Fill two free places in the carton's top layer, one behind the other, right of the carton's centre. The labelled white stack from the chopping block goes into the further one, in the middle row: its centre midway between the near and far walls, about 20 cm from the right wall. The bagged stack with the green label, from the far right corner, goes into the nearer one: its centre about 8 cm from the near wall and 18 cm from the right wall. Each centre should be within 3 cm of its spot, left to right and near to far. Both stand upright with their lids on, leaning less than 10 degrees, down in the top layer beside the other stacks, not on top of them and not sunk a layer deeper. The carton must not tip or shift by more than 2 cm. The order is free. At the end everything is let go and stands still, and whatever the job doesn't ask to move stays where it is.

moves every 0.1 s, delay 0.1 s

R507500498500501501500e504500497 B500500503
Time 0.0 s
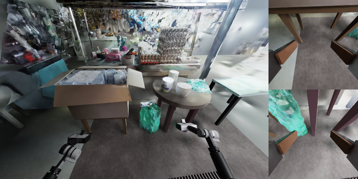C533 R614700394498567574600501501074e623663254 L387711377501565576600501497074e378666236 E500534

R525499491500503502500e516500490
R548497481500507504500e531498480
R568491472500509505500e545495471
R581482464501510506500e556489463
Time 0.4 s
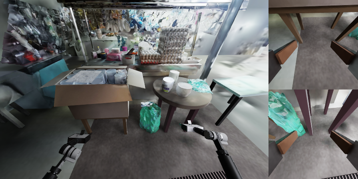C533 R632698387501567575599507493074e635661246 L386711377501565576600501497074e378666236 E500534

R587470458502510506500e564481456
R585457455503508505500e569471453
R575443456503506505500e572460453
R559433458503504504500e571448456
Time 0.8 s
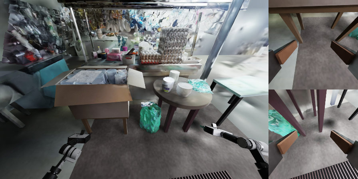C533 R668678367504563577596518480074e662648228 L387711377501565576600501497074e378666236 E500534

R539426461502500503500e567438460
R517426466501496503500e561431468
R497430471499493503500e554427477
R480439474496491503500e545426486
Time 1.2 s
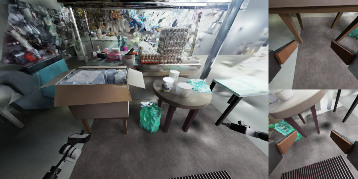C533 R676646352496562578596525485074e689621214 L387711377502565576600501497074e378666236 E500534

R469449477495490502500e536430494
R464461479495490502500e527438499
R465473482494492502500e519449503
R472484485495494501500e513462506
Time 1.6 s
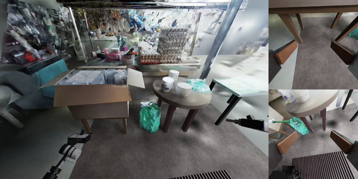C533 R660627343482568571596529497074e702596212 L387711377501565576600501497074e378666236 E500534

R484491492497496500500e506478503
R495498496e502492502
hold
hold
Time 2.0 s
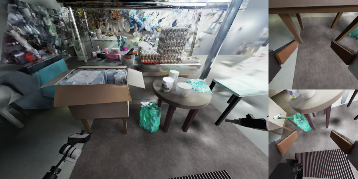C533 R656625341480569569596529500074e704588214 L387711377501565576600501497074e378666236 E500534

hold
hold
R502499500e501498500
R506495501498501499500e503488503
R511490502496502498500e507473508
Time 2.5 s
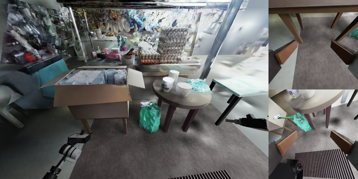C533 R658624341480571568596528498074e705584215 L387711377501565576600501497074e378666236 E500534

R514483504495502497500e508460512
R514478506493502496500e508450519
R510472510492503495500e506441527
R501467514492502495500e502436535
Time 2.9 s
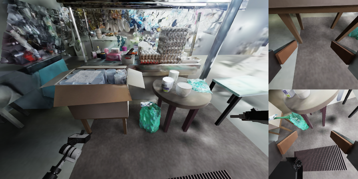C533 R663614344487578561597523492074e707564224 L387711377501565576600501497074e378666236 E500534

R489467518491500496500e496432544
R477464523491500495500e488431553
R460468524490498495500e479434563
R443474524490496497500e470441569
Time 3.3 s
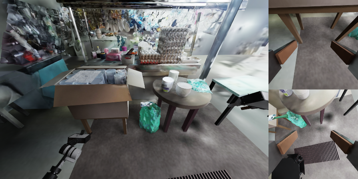C533 R653599353492587549598515489074e702536246 L387711377501565576600501497074e378666236 E500534

R429481522489496498500e462450573
R417488517488494498500e453459576
R407496510488493500500e447470574
R403504500487493501500e443480571
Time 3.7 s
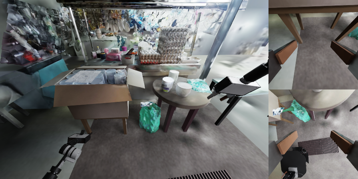C533 R617592361490594532599513494074e684517277 L387711377501565576600501497074e378666236 E500534

R403509491486492501500e441489565
R408512483487492501500e441498558
R416512477488492501500e445503549
R428511475488493501500e450506540
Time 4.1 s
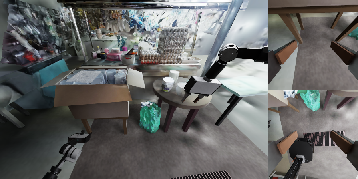C533 R577596354486598511599514503074e660514302 L386711377501565576600501497074e378666236 E500534

R441511476490495501500e458508531
R458508480493496501500e470507520
R477504488496498500500e483504511
R492502496e494502504
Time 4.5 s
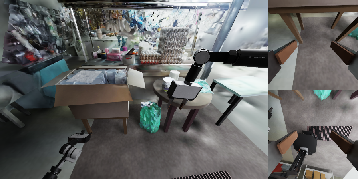C533 R558600346484599499599516507074e647516313 L387711377501565576600501497074e378666236 E500534

hold
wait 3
L499500500e499500500
L496501499e494499500
L491502499499501500500e488499500
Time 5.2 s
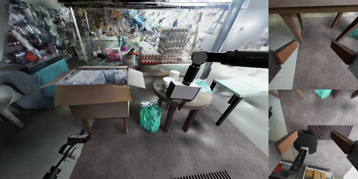C533 R558600346484599499599516507074e645516314 L386711377501565576600501497074e376666236 E500534

L487503498498501499500e482497501
L483502498498501499500e476496501
L478503497498502500500e470494501
L474502496497502500500e466492502
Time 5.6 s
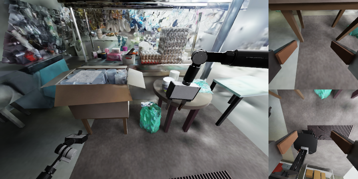C533 R558600346484599499599516507074e645516314 L380712376504567574600500495074e369664236 E500534

L471501495496502499500e462490503
L469498496497502499500e458486503
L465496496496502499500e454482504
L463494494495502499500e452478505
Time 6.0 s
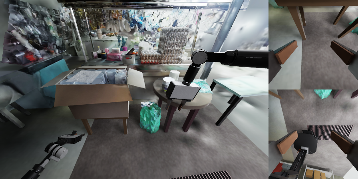C533 R558600346484599499599516507074e645516314 L365712373508572569600497492074e349657238 E500534

L462490495495503500500e450474505
L461488494495503499500e449469506
L459483494495502499500e449464506
L461479493494502499500e450459507
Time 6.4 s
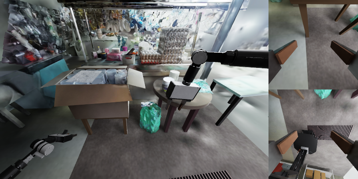C533 R558600346484599499599516507074e645516314 L351708371512576564599494489074e330646240 E500534

L462475493494502499500e452454508
L462470493493502500500e454449509
L465467492493502500500e457445510
L468463492494502499500e460440510
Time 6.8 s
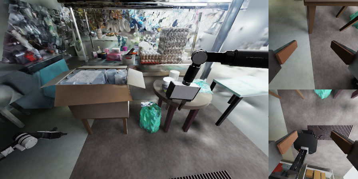C533 R558600346484599499599516507074e645516314 L333694367515583554599491486074e307622245 E500534

L472460491493501499500e465436510
L476456491492501499500e470433512
L480453491492501499500e476431512
L483451491493500500500e481428511
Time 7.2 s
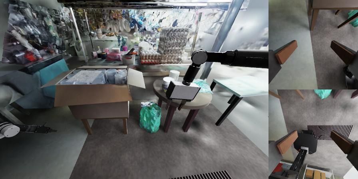C533 R558600346484599499599516507074e645516314 L323675363519588543598486486074e294593249 E500534

L488450491493499500500e487427511
L493450490493499499500e494427511
L498449490493499499500e500428510
L503451490493499500500e505430511
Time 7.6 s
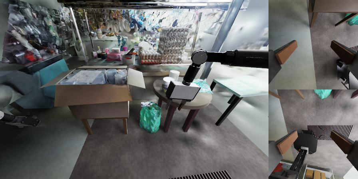C533 R558600346484599499599516507074e645516314 L320653358520592533598483490074e290562254 E500534

L506450491494499500500e511432510
L510454490493499499500e515435509
L513455491494498499500e520438509
L516458491495498500500e523441508
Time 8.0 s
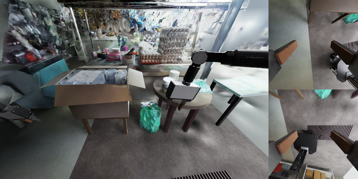C533 R558600346484599499599516507074e645516314 L325633354521595524598480494074e296533258 E500534

L519460491495498500500e526446507
L520463491495497500500e528450507
L521467492495497500500e529455506
L521471493496498500500e529460506
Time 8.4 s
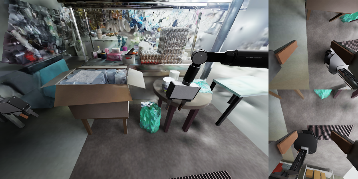C533 R558600346484599499599516507074e645516314 L335616349521596517598479500074e308511261 E500534

L521474494497498500500e529464505
L520477495497497500500e527469504
L518481495497498500500e525474504
L517484496498498500500e523478503
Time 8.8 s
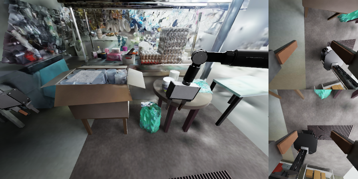C533 R558600346484599499599516507074e645516314 L343607347521597514598478504074e318498263 E500534

L514487497498498500500e520482502
L511491497e515487502
L508494498e511491501
L504496499e506495500
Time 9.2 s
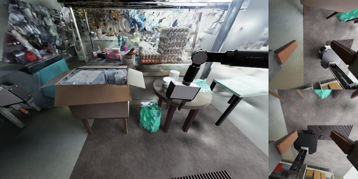C533 R558600346484599499599516507074e645516314 L349602346521597512597478506074e326491264 E500534

L501498500e502499501
hold
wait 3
L501499502e502499502
L501495507500502503500e507497506
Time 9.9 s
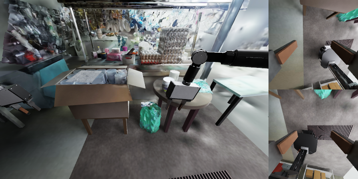C533 R558600346484599499599516507074e645516314 L349601346521597512597478506074e329489265 E500534

L501490515501505507500e513495511
L505485522502508509500e519493515
L511482528503511511500e525492520
L518479535503514513500e530492525
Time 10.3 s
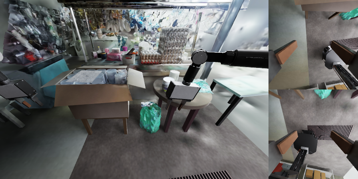C533 R558600346484599499599516507074e645516314 L352594355509599513599492494074e337487271 E500534

L529478539503517514500e536494530
L543480541503519514500e540496534
L557483541502521513500e544500537
L573488539502523512500e548505540
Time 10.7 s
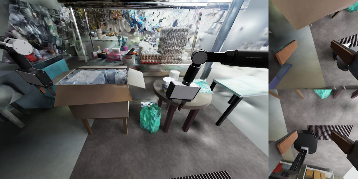C533 R558600346484599499599516507074e645516314 L371584373493598518593513465074e354485285 E500534

L588495534502525511500e550510541
L600502525500526509500e552516541
L609509514499526507500e553522540
L615516503499526504500e552527538
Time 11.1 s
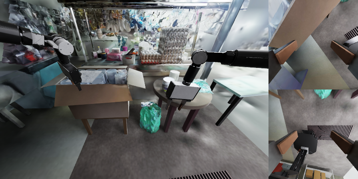C533 R558600346484599499599516507074e645516313 L414584384487596524569526433074e376492301 E500534

L618520489497526501500e551531534
L616524476495525499500e551535531
L611523466495523497500e548537527
L603521458494521495500e545538522
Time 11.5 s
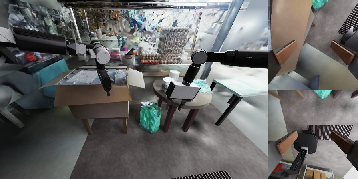C533 R558600346484599499599516507074e645516313 L465592375497598522539521410074e397505315 E500534

L592519453492519494500e542537518
L579515451492516494500e538536513
L567511453493513494500e533533510
L554508458493511495500e528529507
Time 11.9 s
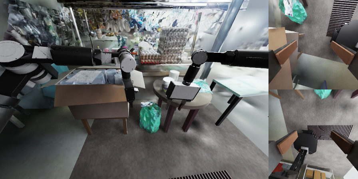C533 R558600346484599499599516507074e645516313 L501598354511599510516508402074e413519321 E500534

L542506464493509495500e522523504
L529504474495506496500e515516502
L515502486497503498500e509510501
L505501495e504504500
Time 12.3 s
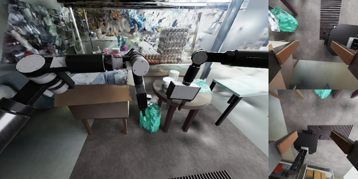C533 R558600346484599499599516507074e645516314 L514599343516599501507500400074e421527323 E500534

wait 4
B504498501
B509495501
B513493501
B516491501
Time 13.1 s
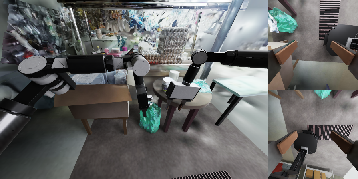C534 R558598343484599499598516508074e645515312 L514598340517599501508500400074e421526320 E500534

B518490501
B518489501
B518489501
B518489501
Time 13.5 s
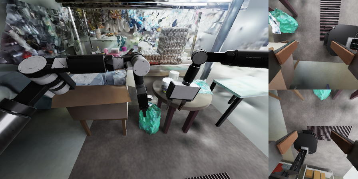C534 R557601346484599499599516507074e644517314 L512601344517599501507500400074e420529323 E500534

B518490501
B518490501
B518490501
B518489501
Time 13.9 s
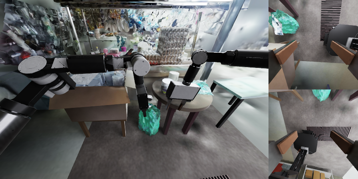C534 R561603344484599499599516507074e648519312 L517602341517599501507500400074e424531321 E500534

B518489501
B518489501
B518489501
B517490501
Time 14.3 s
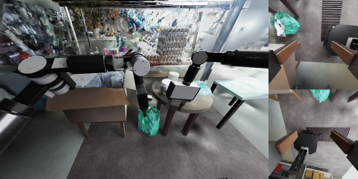C533 R558601347484599499599516507074e645517315 L514600345517599501507500400074e421529324 E500534

B517490502
B517490502
B518489501
B518489501
